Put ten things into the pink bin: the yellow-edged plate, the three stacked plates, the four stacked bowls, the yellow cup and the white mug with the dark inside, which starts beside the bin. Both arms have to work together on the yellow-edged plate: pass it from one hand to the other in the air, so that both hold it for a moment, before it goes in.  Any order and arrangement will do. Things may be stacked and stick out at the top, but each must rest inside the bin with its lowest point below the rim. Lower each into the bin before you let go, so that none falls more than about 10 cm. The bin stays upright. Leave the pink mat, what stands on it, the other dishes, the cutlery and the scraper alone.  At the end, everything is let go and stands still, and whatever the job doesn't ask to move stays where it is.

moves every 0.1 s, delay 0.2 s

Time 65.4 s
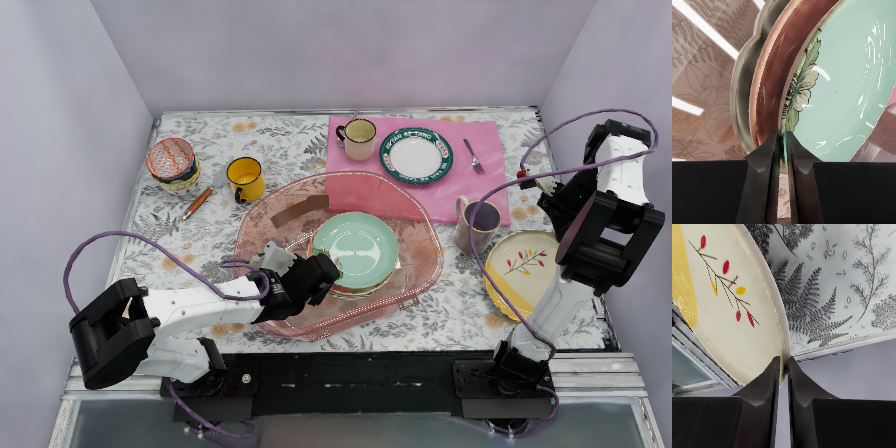C559 R620712366475596487555525580004 L496722352519573565553437556003

R494497490496500502497
R495497490496500502497
R495496491496500502497
R496496491496501502497
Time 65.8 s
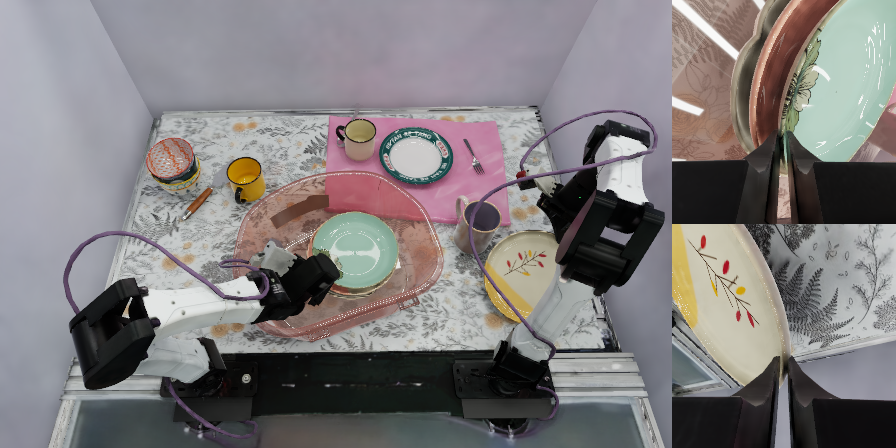C559 R620712366475596486554526580004 L496722352519573565553437556003

R495496491496500502497
R496496491496500502497 L501499501499501500518
R495496491496500502497 L503497502499501500518
R495496491496500502497 L504497502499501500522
R495496491496500502497 L506496501499502499508
R496496491496501502497 L506497500499502499505
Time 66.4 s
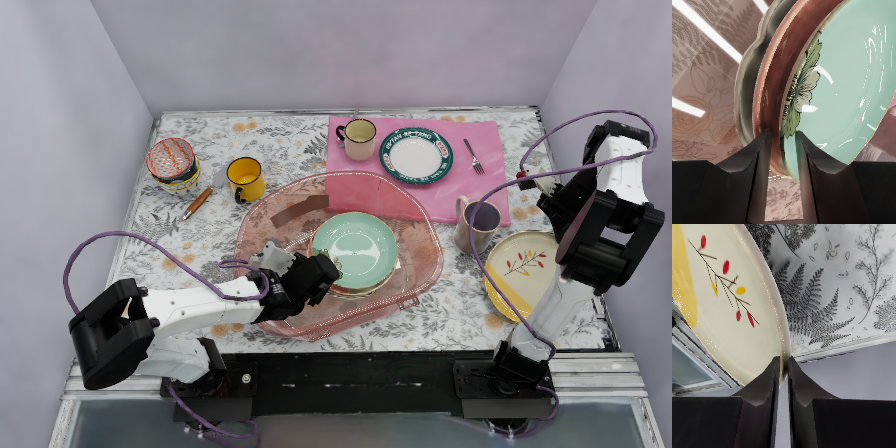C559 R620712366475596486554526580004 L495722352518573566554437556020

R496496491496501502497 L506498499
R496496491496500502497 L506499498498502500500
R495496491496500502497 L506499498498502499500
R492488485502504504497 L503489494498502499500
R489481479508508507497 L499480490498502499500
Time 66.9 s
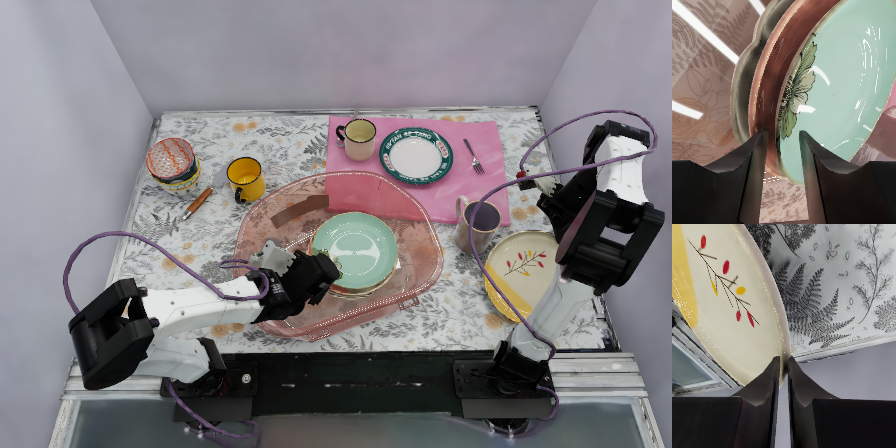C559 R620712366475596486554526580004 L495722353517573566553437556026

R484471477513512510497 L491469485498504499500
R483462481518515511497 L484460482498504498500
R481460495520517511497 L479456480497506499506
R477464504519518513497 L475456478495507501506
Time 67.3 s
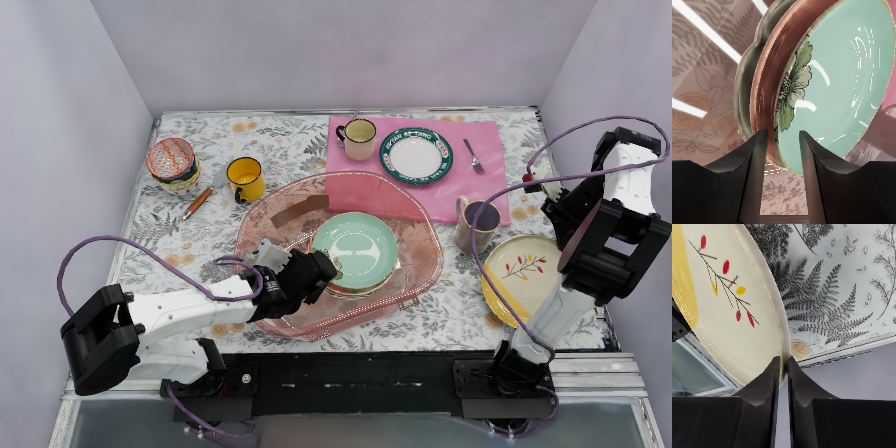C559 R618708360470595493559525577004 L492717351517573566554437556026

R477471511515518515497 L477459478494508502500
R478474517513517515497 L478462479494508502500
R481475521512517514497 L481466480494507501500
R483466529514519514497 L489459485494507500500
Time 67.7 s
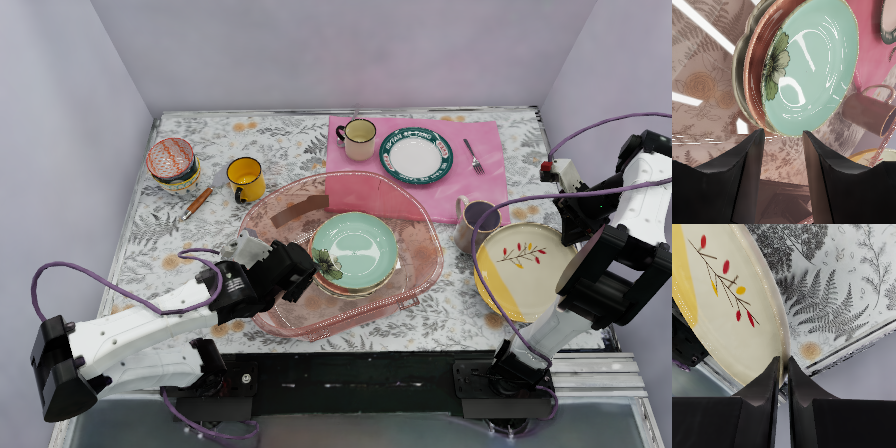C559 R615698359464592512569518570004 L486701346522573565554436554031

R483458535516521515497 L497450491494507498500
R480450540516523517497 L510449502495507497500
R476448542515524519497 L519457510495506496500
R467451539511522521497 L518481507494506499500
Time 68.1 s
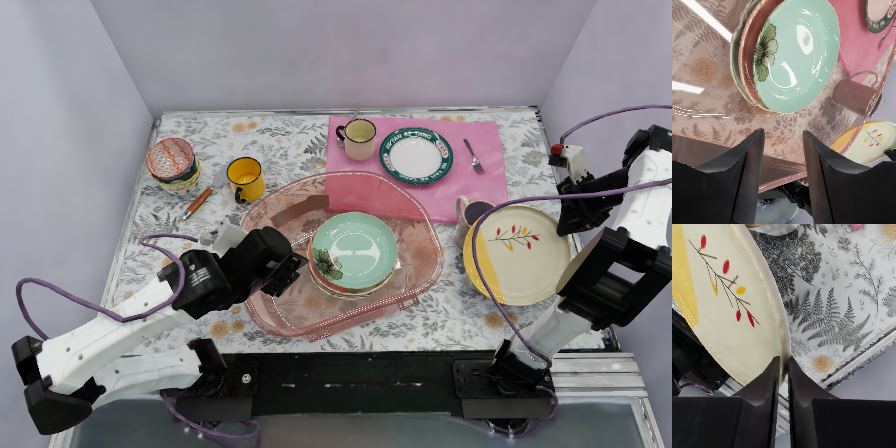C559 R612692363459588523578521559004 L482685344526574562555436554031

R459456536508519522497 L514496502495506500500
R456463533506514521497 L508500497497505499500
R450472528503509519497 L505496496499504497500
R448478525501506517497 L506494498500503496500
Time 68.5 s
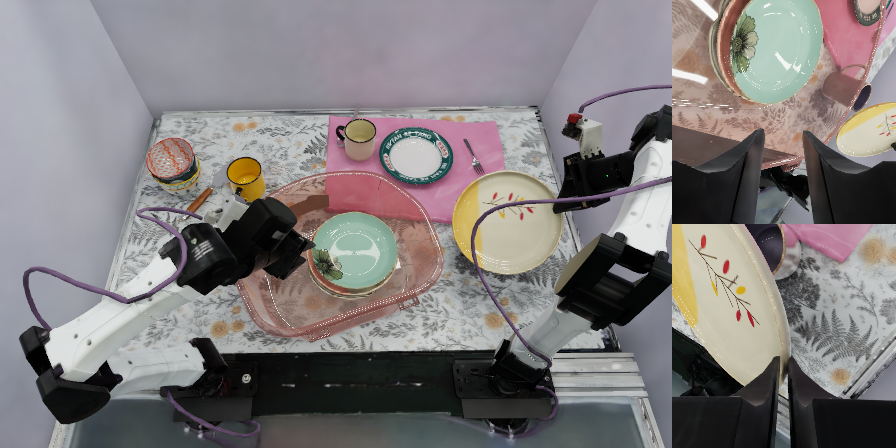C559 R606681369457583535587527542004 L485679347526577558557439555031

R444483523499504516497 L506494499500502496500
R456484522502503514497 L506494500501502496500
R457487520501502512497 L505495502501501497500
R457490519501501512497 L504495502
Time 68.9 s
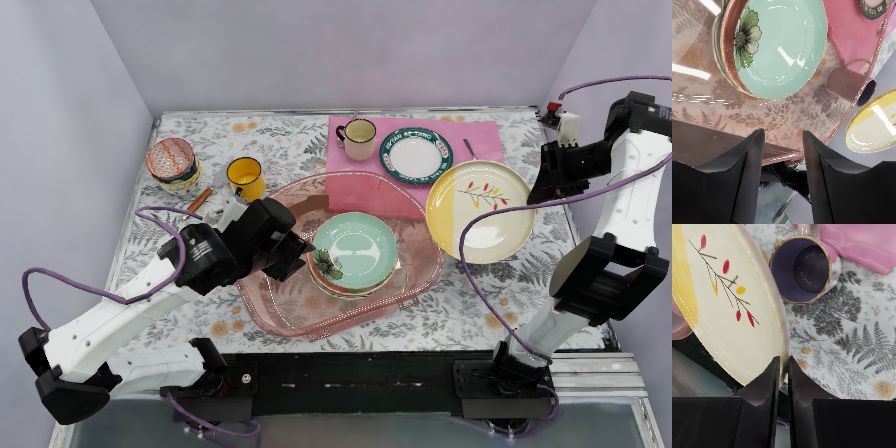C559 R593678371451582530586539535004 L485679346527578556558440555031

R449492519499499512497 L504495503
R457493520501498510497 L503496503
R457497519500499511497 L503497502
R457499519499500511497 L501499501
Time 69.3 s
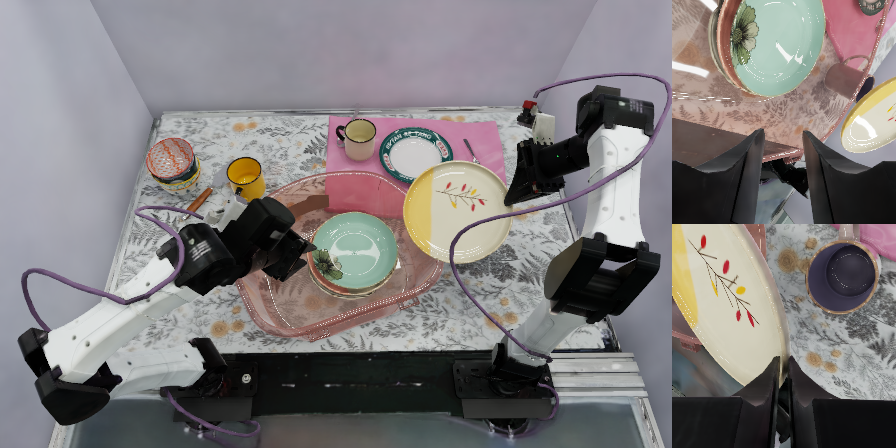C559 R581678371447582522583546531004 L486678346529577556557439554031

R450501518498500511497
R457501519500499510497
R456505520500499510497
R456508522500500511497
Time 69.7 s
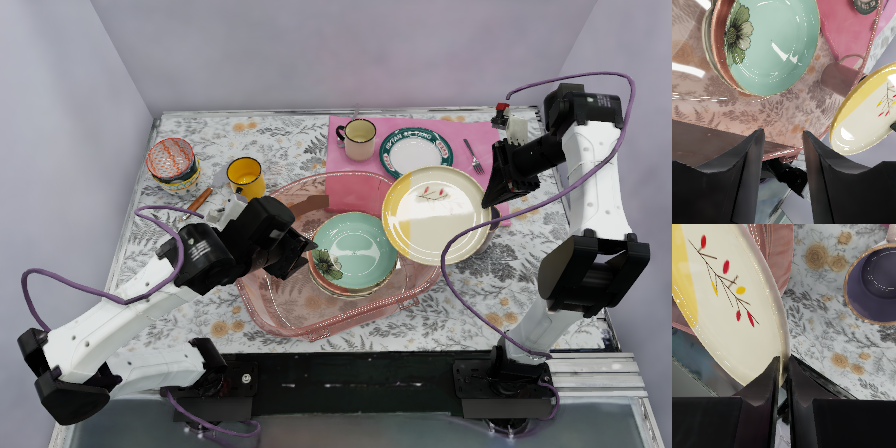C559 R570679370444582512582551527004 L486678346530577557557438554031

R449510522500500511497
R455508525504500511497
R453507529506500512497
R453507534508501513497
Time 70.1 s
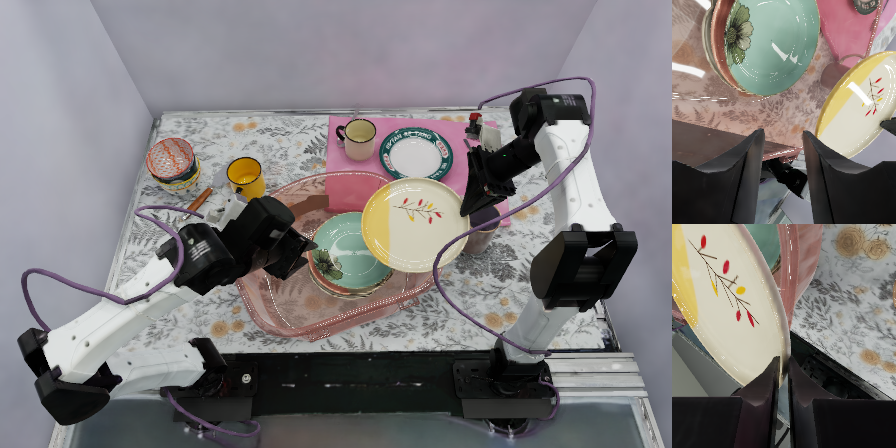C559 R560682366443582500581556520004 L486678346530577557557438554031

R450508536508501513497
R449508535509499514497
R453506534509499515497
R458503534511500516497
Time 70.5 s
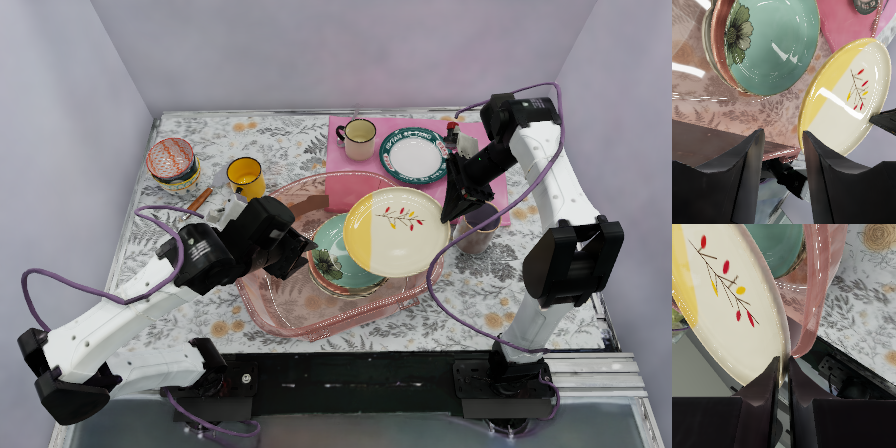C559 R551686365444582492581557515004 L486678346530577557557438554032

R461501534512500516497
R463499533512500517497
R463498532513499517497
R464497532513499517497
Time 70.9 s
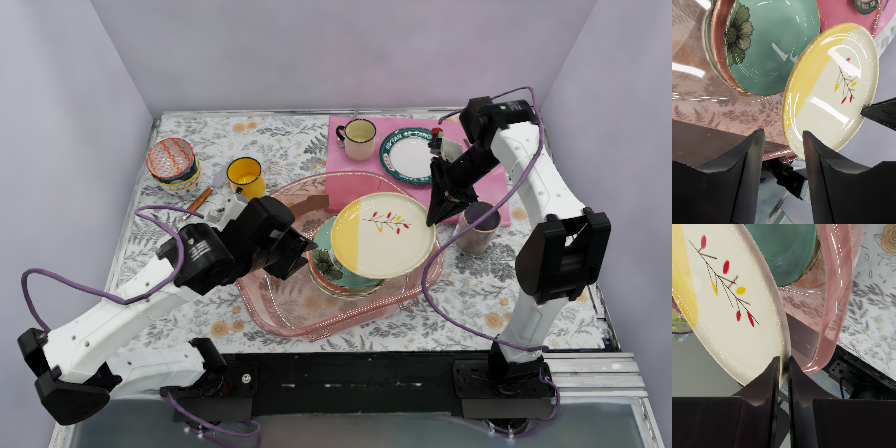C559 R546689365444582488581557511004 L486678346530577557557438554032

R464497531513498518497
R464496531513498518497
R465496531513498518497
R468495531514498518497
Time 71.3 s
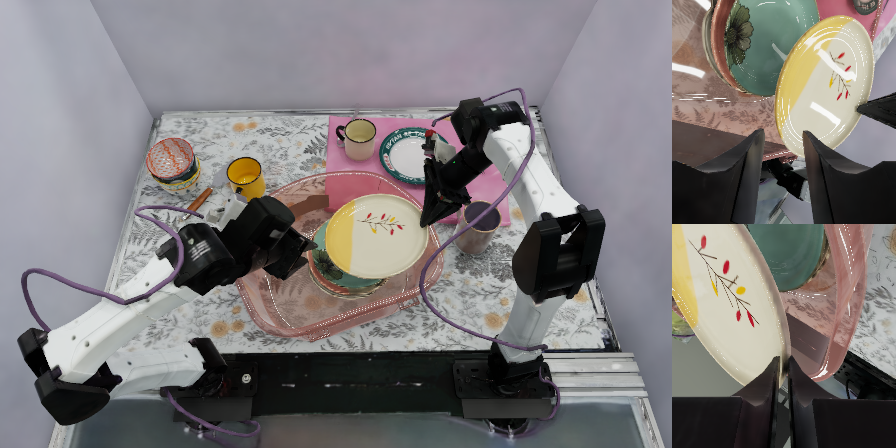C559 R543690366444582487582557510004 L486678346530577557557438554032

R470493530514498518497
R471492530515498518497
R472492530515498518497
R472492530515498518497
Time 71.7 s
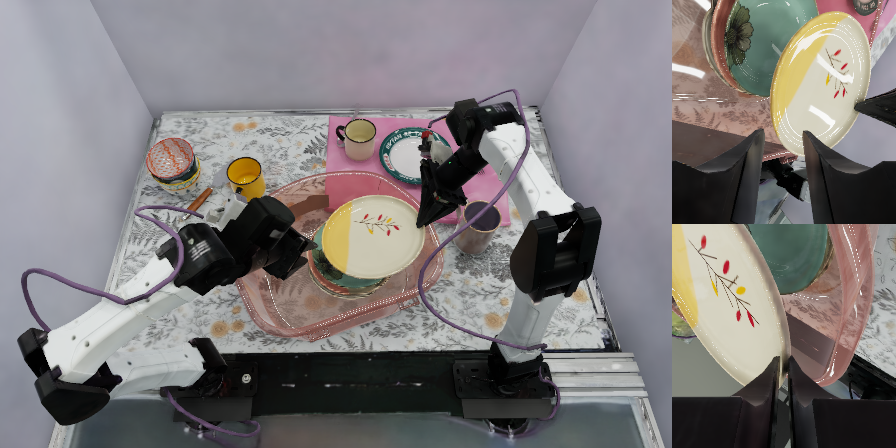C559 R542691366445582486582557508004 L486678346530577557557438554032

R472492530515497518497
R473492529514497518497
R476493528514498516497
R480493526513498514497
